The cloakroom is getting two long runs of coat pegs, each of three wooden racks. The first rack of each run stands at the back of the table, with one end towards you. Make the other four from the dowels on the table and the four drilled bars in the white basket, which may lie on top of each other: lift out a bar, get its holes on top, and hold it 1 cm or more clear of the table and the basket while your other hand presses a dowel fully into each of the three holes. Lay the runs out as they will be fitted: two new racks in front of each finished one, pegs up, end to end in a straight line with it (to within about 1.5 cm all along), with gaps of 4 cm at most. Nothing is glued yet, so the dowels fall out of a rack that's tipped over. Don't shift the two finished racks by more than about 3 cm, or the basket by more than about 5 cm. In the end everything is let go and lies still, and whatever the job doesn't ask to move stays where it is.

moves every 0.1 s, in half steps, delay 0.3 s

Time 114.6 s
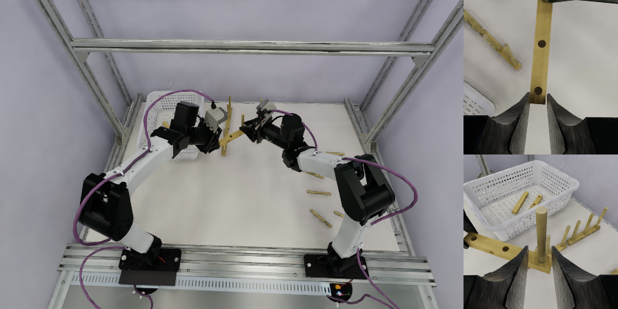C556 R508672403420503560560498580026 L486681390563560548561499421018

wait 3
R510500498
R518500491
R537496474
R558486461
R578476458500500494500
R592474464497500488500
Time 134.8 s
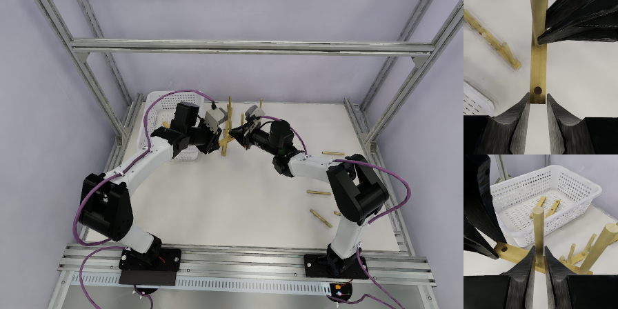C556 R497672397417500556556501583008 L486681389563561548561499421017

R498488498504500504500 L500512496
R498488500 L500518496492500502490
R498488500 L498518496492500502490
R498488500 L498518498494500502490
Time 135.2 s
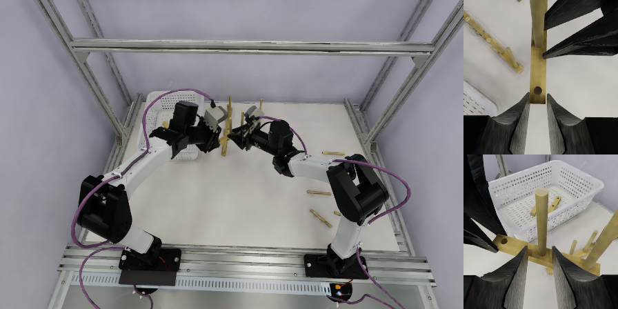C556 R497674397417503555555501583026 L486679390564559550561501421017

R498488498 L498518496494500502490
R498490500 L500516496494500502490
R506490494 L500516496494500502490
R516492489 L500516496494500502490
R539492474 L498516498494500502490
R560484463 L498514498494500502490
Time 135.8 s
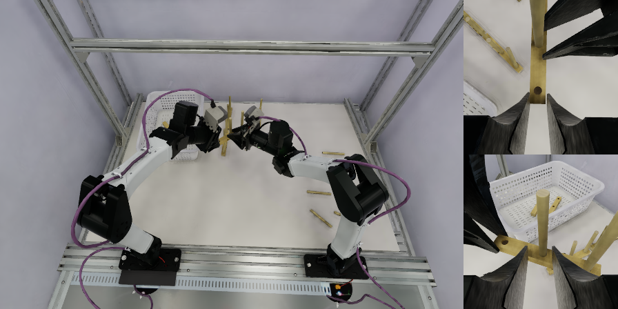C556 R496673397417502555555501583026 L486679390564559550561501421017

R582482460498500494500 L500508498
R593480466495498488500
R585486472495496484500
R581518476487494471500
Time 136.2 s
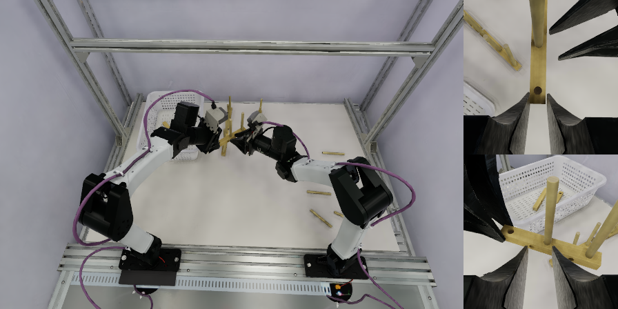C556 R502676391417503555555502583026 L486681390563560548561499421017

R577548478476492461500
R579566482468492451500
R581562486468492449500
R581546486472490449500
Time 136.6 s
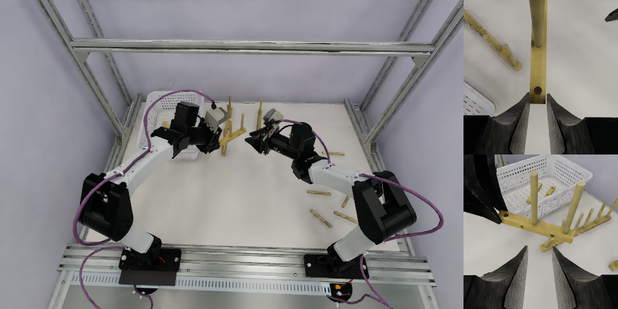C556 R515673389418512556556499583026 L486681390563560548561499421017

R583540482472488449500
R585544478470488449500
R585548476468488449500
R587560474466488448500
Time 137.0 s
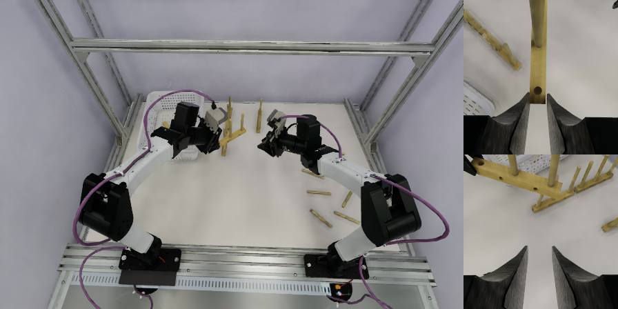C556 R526682390423538551555498583026 L486681389563561548561499421017

R591574474461490446500
R595576472461492446500
R597570474461492446500
R599564473463492446500
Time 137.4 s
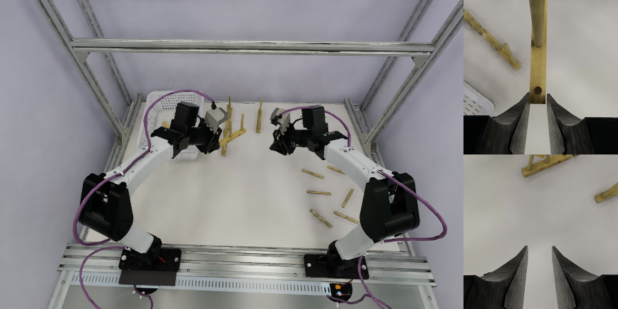C556 R537687389432560543551496586026 L486681389563561548561499421017

R599560475465492446500
R601560473465494446500
R601558473466494448500
R601558475464494448500
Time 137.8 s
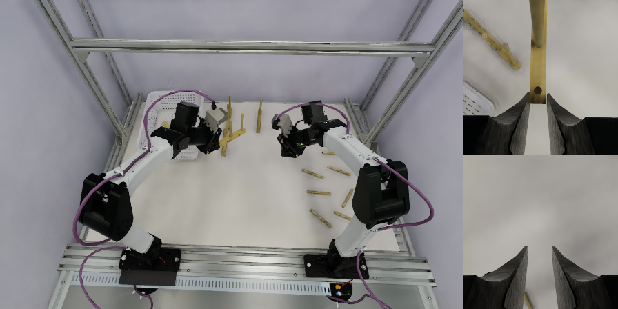C556 R549696389449580531548496588026 L486681389563561548561499421017

R599554477466494450500
R577536478472496461500
R571530477474496465500
R565520477477496469500
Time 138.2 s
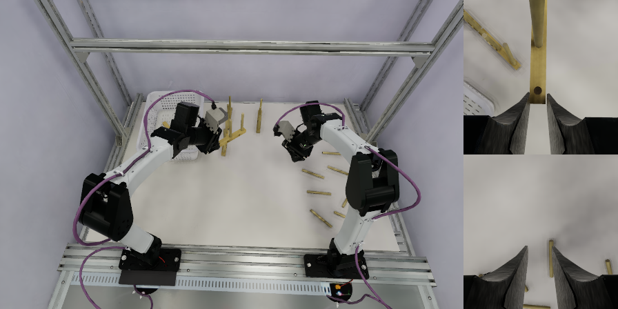C556 R561706388469593518545497589026 L486681389563561548561499421017

R561520483479498471500
R553518482481498475500
R547514480481498479500
R541508482483498483500
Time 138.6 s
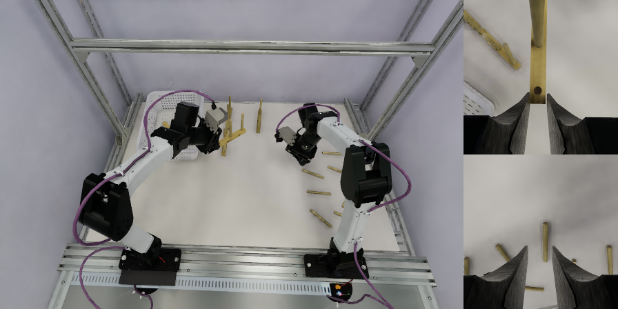C556 R568710387482598511543498590026 L486681389563561548561499421017

R539506486483500485500
R537508486483500487500
R535508484483500487500
R533506482483500487500
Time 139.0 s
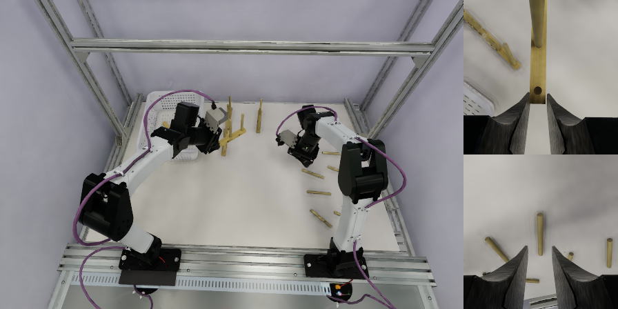C556 R573713387492599507542497591026 L486681389563561548561499421017

R531504481485500487500
R527500483486500491500
R523498483488500495500
R519498483488500497500
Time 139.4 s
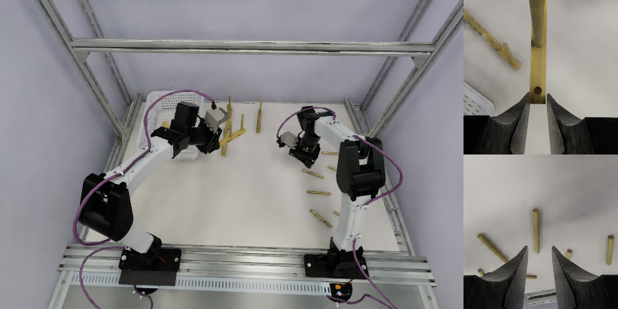C556 R575715387497600504542497591026 L486681389563561548561499421017

R517496483488500497500
R515496483488500497500
R515496483488500499500
R513496483490500498500
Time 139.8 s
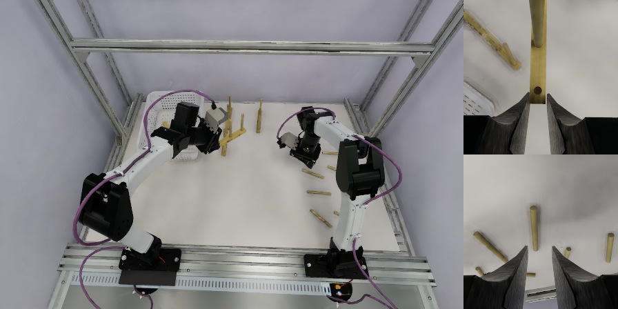C556 R576716387499600504541497591026 L486681389563561548561499421017

R509498484492500498500
R503498488494500498500
R498498494
hold
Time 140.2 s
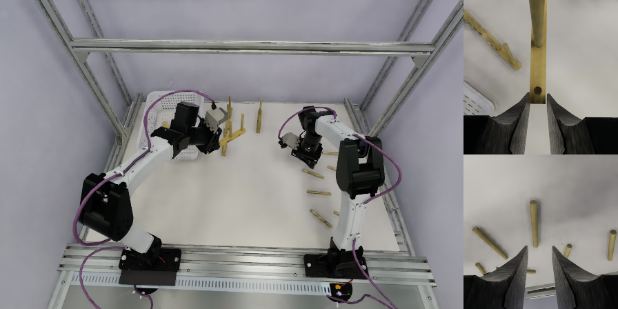C556 R578715386500600500542500591026 L486681389563561548561499421017

hold
hold
hold
R498516502
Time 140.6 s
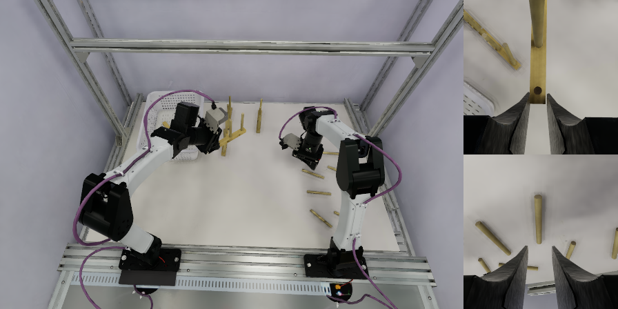C556 R579715385500600498542501591026 L486681389563561548561499421017

R498530502
R498542502
R496548498
R498548494
R498542494
R498536496
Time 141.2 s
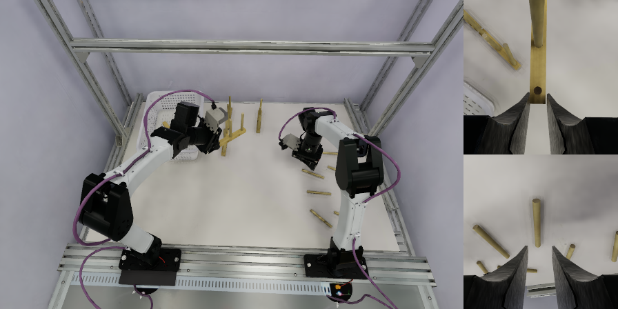C556 R578718386500600499542501591026 L486681389563561548561499421017

R496534496
R496534494
R496534492
R496532490
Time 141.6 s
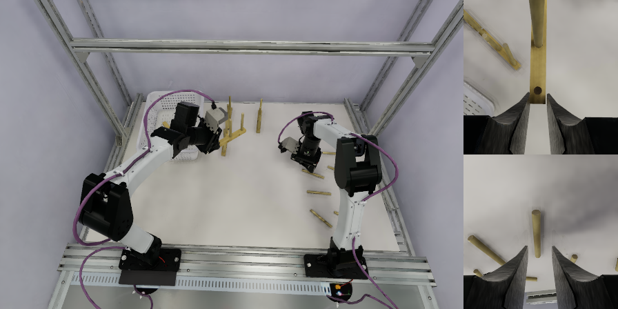C556 R578722385500600499542501591026 L486681389563561548561499421017

R498526490
R498520490
R498514490
R498514490
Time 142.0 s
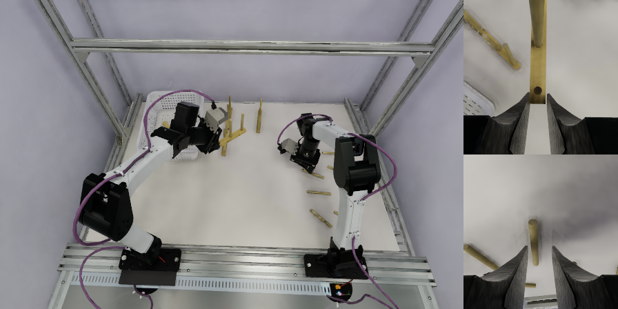C556 R578725386500600499542501591026 L486681389563561548561499421017

R497514488
R497514488
R498512490
R496506494
R496502498
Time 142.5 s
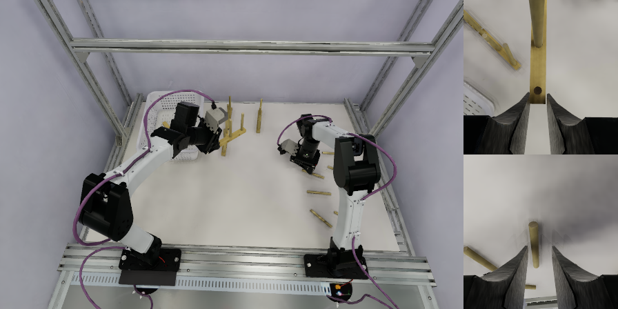C556 R578726385500600499542501591026 L486681389563561548561499421017

hold
hold
hold
hold
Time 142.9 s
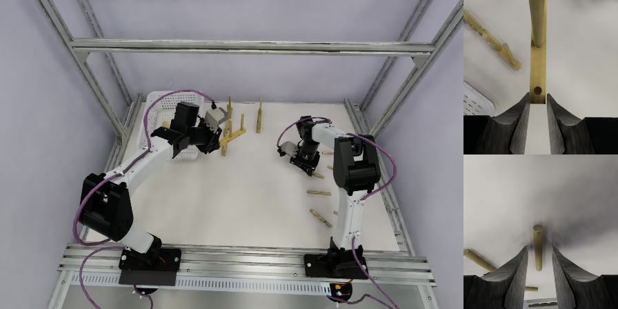C556 R578727385500600498541501591026 L486681389563561548561499421017

hold
R500498500500500500475
R500498500500500500475 L498500500502504498490
R500498500500500500484 L500498498504508496490
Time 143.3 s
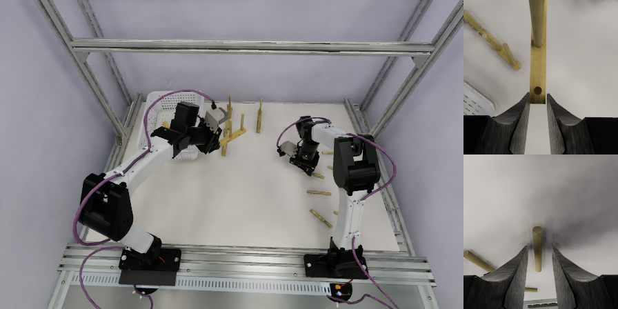C556 R578727385500600499541501591026 L486681389563561548561499421017

R500500500500500500493 L500498498508514494490
R500500500500500500493 L498500500508514494490
R500498500500500500493 L494502502510514496490
R500484500 L494506498508510498490
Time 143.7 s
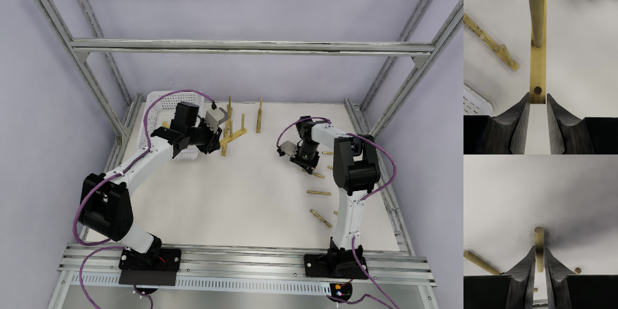C556 R578727385500600499541501591008 L487681389566560546559497419017

R500468500 L496510496506508500490
R496440500500500504493 L494514494504506502490
R492410502504502508493 L494514494
R490402510508502510493 L492512496
